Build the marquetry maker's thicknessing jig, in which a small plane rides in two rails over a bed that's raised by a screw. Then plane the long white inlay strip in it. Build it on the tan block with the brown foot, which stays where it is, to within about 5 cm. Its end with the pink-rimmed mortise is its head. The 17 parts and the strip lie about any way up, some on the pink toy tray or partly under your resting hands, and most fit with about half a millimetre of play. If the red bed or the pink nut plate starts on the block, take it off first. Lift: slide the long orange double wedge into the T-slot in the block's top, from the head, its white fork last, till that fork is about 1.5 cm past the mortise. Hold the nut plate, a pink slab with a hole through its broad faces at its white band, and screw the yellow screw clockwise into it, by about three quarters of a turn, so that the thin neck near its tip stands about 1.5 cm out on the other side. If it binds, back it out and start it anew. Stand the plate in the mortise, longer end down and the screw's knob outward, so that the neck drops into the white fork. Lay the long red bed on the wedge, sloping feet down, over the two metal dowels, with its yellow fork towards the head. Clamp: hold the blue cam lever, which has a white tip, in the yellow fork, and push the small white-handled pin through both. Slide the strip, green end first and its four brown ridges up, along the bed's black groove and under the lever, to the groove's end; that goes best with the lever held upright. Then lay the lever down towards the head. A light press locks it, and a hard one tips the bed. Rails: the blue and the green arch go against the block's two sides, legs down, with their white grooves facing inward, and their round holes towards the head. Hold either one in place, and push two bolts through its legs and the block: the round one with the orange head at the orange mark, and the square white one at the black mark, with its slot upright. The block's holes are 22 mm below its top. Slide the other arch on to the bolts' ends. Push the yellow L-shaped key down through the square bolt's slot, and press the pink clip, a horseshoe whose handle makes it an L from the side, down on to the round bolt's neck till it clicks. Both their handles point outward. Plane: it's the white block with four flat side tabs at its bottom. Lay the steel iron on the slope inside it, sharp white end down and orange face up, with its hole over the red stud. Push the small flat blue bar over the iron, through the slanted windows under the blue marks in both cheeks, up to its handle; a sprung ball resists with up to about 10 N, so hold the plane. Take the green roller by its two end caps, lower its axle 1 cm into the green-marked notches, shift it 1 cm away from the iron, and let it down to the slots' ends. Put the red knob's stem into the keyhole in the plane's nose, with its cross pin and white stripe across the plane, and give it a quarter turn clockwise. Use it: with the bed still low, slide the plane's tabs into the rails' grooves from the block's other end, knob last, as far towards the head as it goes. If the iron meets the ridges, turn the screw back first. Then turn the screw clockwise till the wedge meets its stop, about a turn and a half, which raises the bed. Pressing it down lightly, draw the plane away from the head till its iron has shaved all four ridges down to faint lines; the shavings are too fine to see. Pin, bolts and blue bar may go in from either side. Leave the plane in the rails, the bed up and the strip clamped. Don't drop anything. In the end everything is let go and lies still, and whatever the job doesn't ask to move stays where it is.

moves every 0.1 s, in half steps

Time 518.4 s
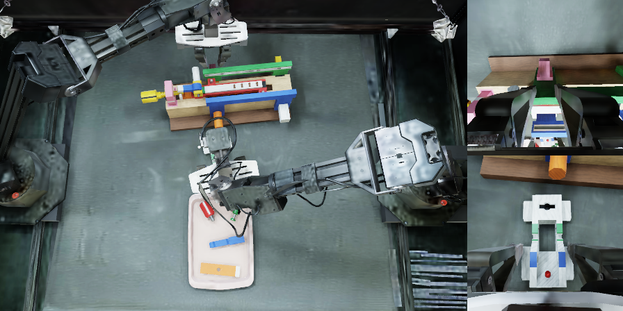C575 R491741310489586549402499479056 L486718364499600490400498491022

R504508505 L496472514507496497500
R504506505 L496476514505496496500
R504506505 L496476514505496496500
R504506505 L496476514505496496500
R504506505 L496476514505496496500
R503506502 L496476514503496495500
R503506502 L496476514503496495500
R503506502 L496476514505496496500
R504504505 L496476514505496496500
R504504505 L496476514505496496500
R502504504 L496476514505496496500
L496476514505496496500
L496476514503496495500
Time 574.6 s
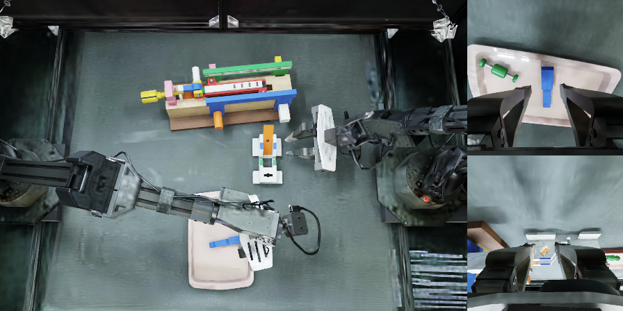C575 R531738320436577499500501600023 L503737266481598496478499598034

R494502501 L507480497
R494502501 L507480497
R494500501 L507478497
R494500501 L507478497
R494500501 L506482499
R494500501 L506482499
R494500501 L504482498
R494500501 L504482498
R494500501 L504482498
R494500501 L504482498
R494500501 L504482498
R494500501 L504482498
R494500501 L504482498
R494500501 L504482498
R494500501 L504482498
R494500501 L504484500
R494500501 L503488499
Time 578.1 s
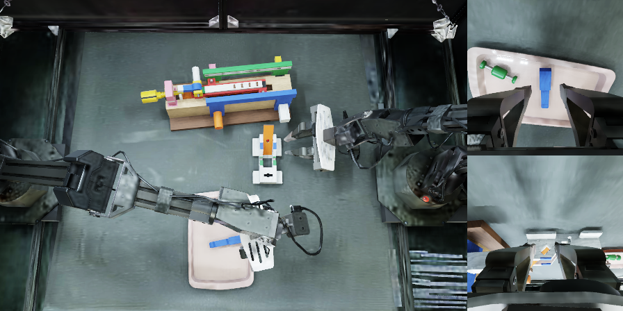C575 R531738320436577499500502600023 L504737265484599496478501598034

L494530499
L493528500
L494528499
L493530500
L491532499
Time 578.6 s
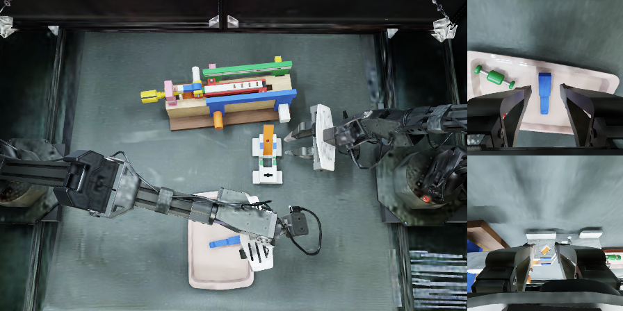C575 R531738320436577499500502600023 L504740265485599496478501597034

L491536499
L489534498
L489532498
L490530501499502506500
L490528501499502506500
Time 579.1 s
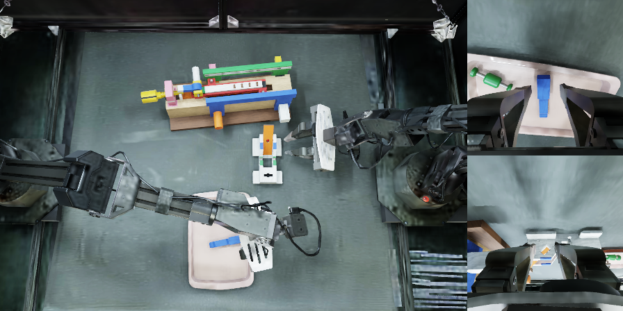C575 R531738320436577499500502600023 L504741265486599495478502598034

L489526503500500507500
L488526504500500507500
L490526505501500506500
L491526504501500506500
L491524504501500506500
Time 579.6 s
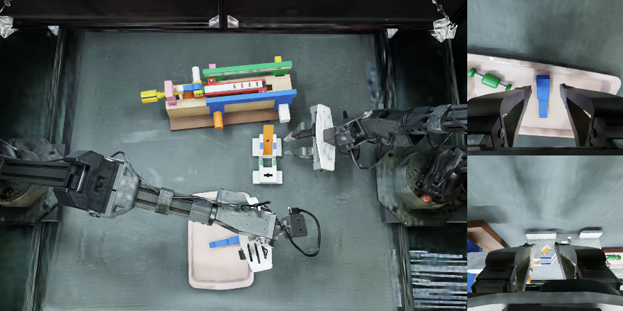C575 R531738320436577499500502600023 L504741265486599495478502598034

L491524504501500506500
L491524504501500506500
L491522504501500506500
L491522504501500506500
L491522504501500506500
L492520505
L495516504
L496512502
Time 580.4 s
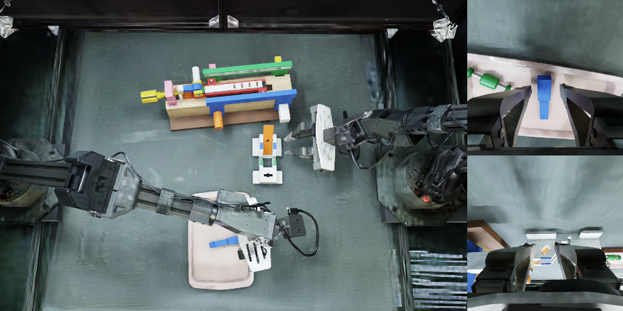C575 R531738320436577499500502600023 L503743265484599495478501598034

L496510502
L496510502
L498508503
L499506502
L499506502
L499506502
L501506503
L501506503
L499506502
L499506502
L499506502
L499506502
L499506502
L499506502
L499506502
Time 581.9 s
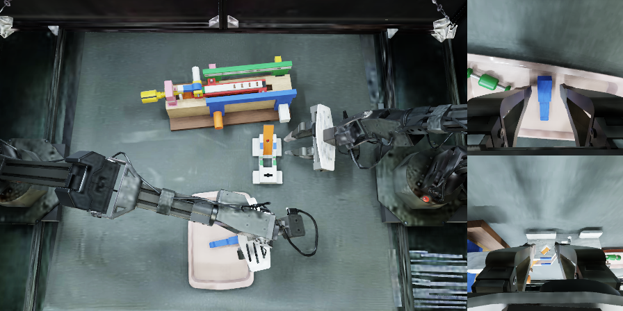C575 R531738320436577499500502600023 L503744265483599495478501598034

hold
hold
hold
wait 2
L500498500500500500465
L500498500500500500465
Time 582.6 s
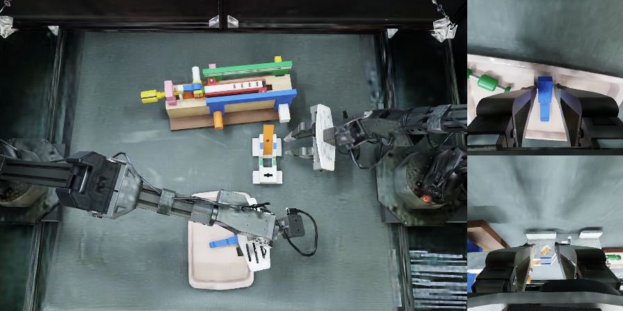C575 R531738320436577499500502600023 L502744265483598495478501598019

L502498501500500500480
L500498500500500500484
L500498500500500500484
L501498498500500500484
R497504501 L502476501
R494510501 L502454501
R489516498 L500436512501510498490
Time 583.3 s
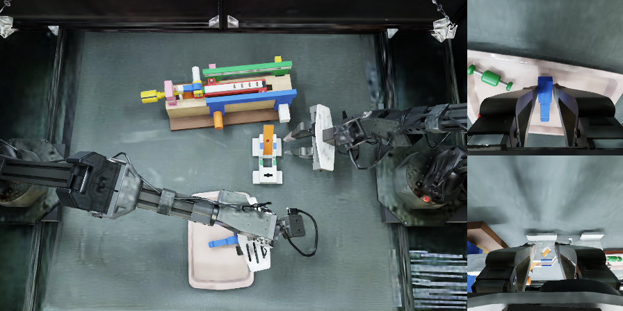C575 R530739321436577499500501600023 L502742265481598496480500598017

R482520498 L500422519503520495490
R480516497 L500414531505532491490
R483510497 L500412538508538491490
R486506496 L497420543510540492490
R485504498 L494428543510540495490
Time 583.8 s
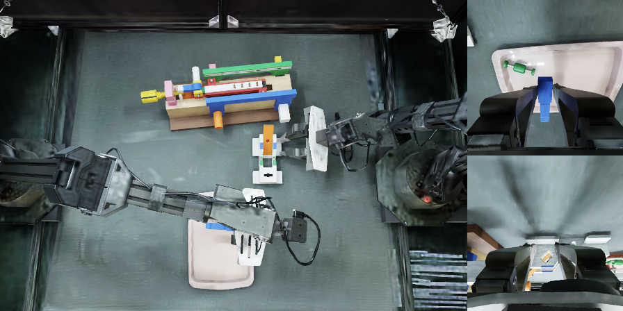C575 R527742321436577499501502600023 L501729272483598506508496600017

R488502497 L492434544509540496490
R493500496 L486442545510540499490
R498500496 L485448547510538499490
R498500496 L487452548510538499490
L488458547511540502490
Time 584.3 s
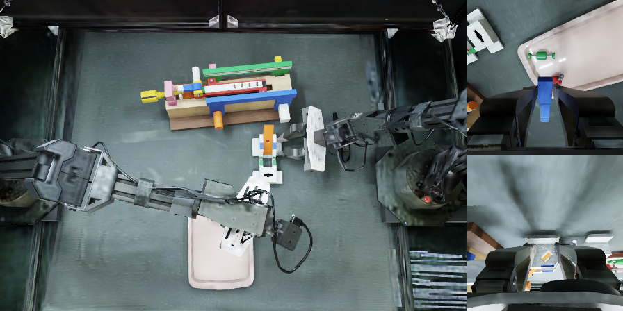C575 R526742321436577499501502600023 L499721280486597517541490591017

L486462545512540503490
L486466545512538503490
L486468545511538505490
L485474543511540505490
L485478543510538506490
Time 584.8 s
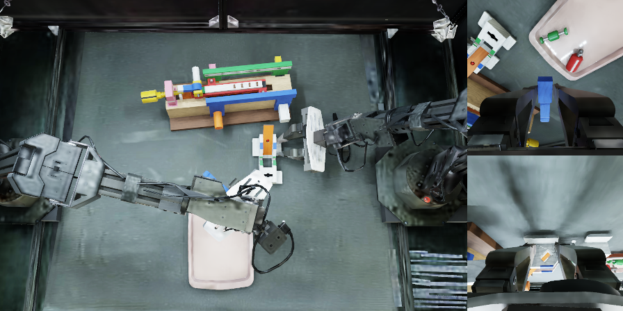C575 R526742321436577499500502600023 L496717288488595529569487571017

L486482541510538506490
L488484542512538507490
L488486542511538509490
L486490541511538509490
L488494539511538509490
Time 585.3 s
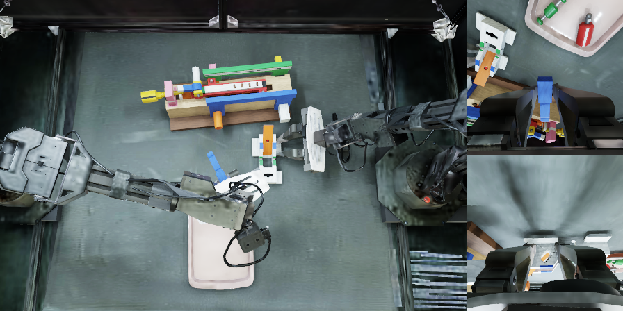C575 R526742320436577499500502600023 L494716296491591540589490543017

L489494538510538511490
L489498538510538514490
L489500538510536514490
L488500535510536514490
L488502535510536514490
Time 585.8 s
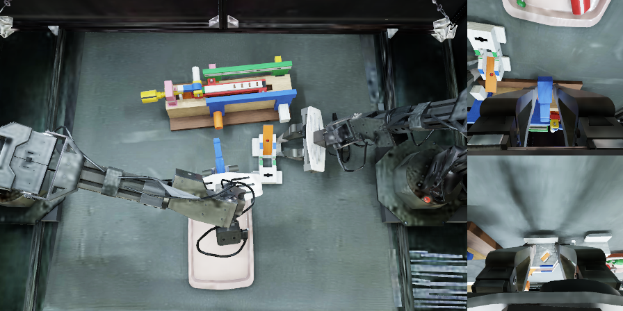C575 R526742320436577499500502600023 L492718302494587548599499513017

L489504533512538515490
L489504533511538516490
L491506530511536516490
L491508530511536516490
L491510530510536518490
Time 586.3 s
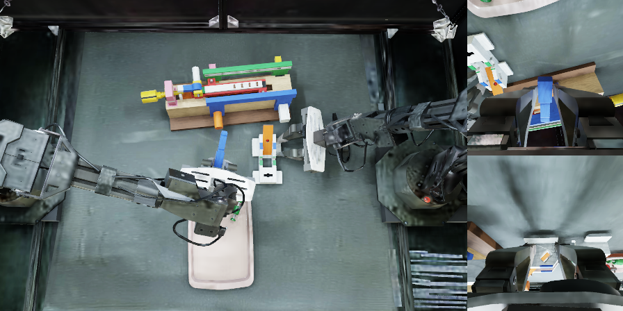C575 R526742320436577499500502600023 L491721307499583556597513482017

L492510528510536518490
L492512528510536518490
L493512526509536520490
L494514525509536520490
L494514525509536520490
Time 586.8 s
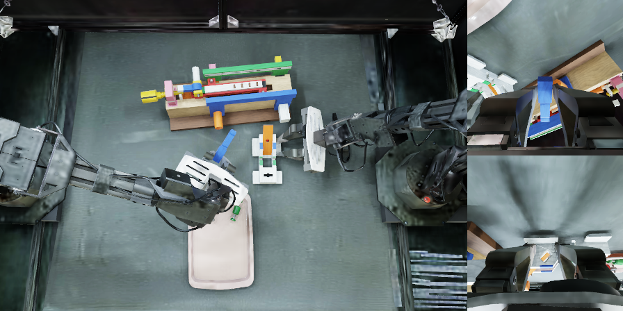C575 R526742320436577499500502600023 L491725311504580561584530455017

L494516525511536521490
L497516524511534521490
L498516522511534523490
L496520521511534523490
L496526521510536525490
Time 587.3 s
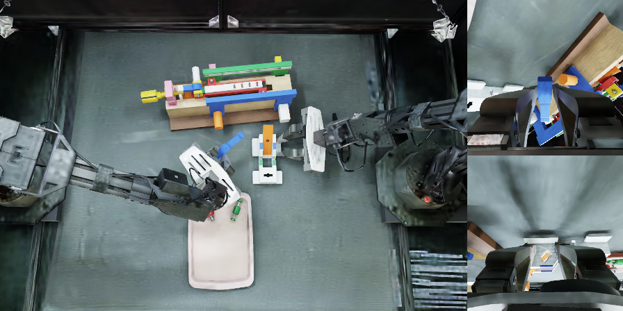C575 R526742320436577499500502600023 L492728314510576564562546437017

L496530521512536526490
L499534521512534526490
L499534521514534527490
L501536522513534529490
L499536521513534529490
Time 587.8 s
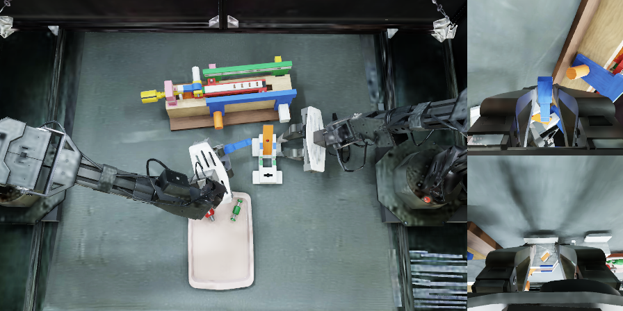C575 R526742320436577499500502600023 L494732317515573567533560427017

L497528517509522520490
L497526517508518517490
L499526513508518517490
L498528515509518520490
L494524513507512516490
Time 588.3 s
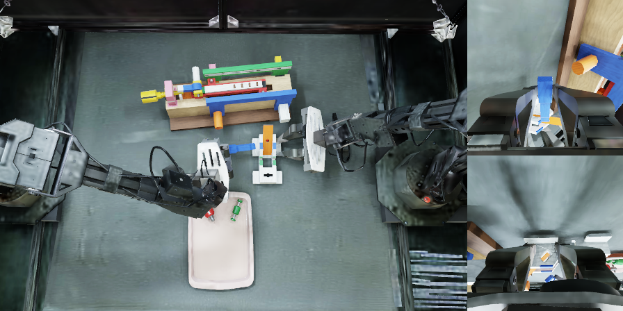C575 R526742320436577499500502600023 L495736318517571568515566427017

L497520512508512514490
L501520514508514514490
L501522514508516517490
L499518513506510513490
L497514512503504507490
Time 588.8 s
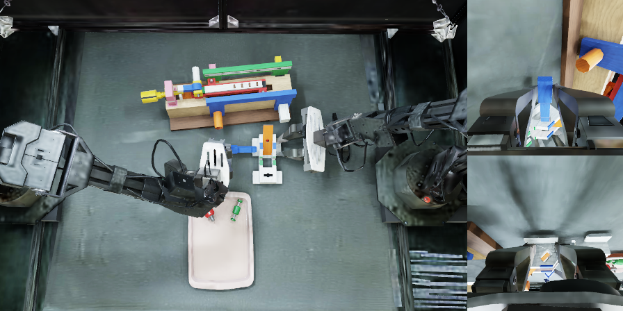C575 R526742320436577499500502600023 L496738319518570569502570428017

L498508508
L496506510
L495506509
L494506510
L494506510
L494506510
L494506510
L494506510
L493508507
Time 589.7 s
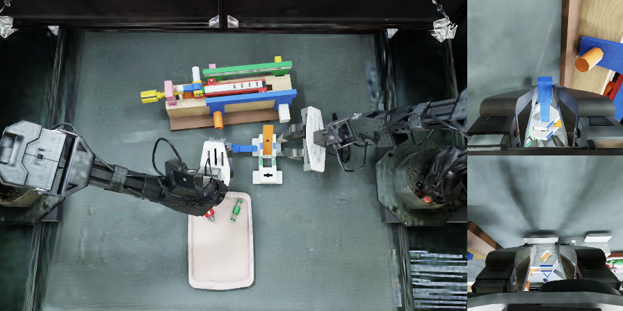C575 R526742320436577499500502600023 L496739320518570569502570428017

L495506504
L494506501
L494506501
L494504501
L494504501
L494504501
L497504501
hold
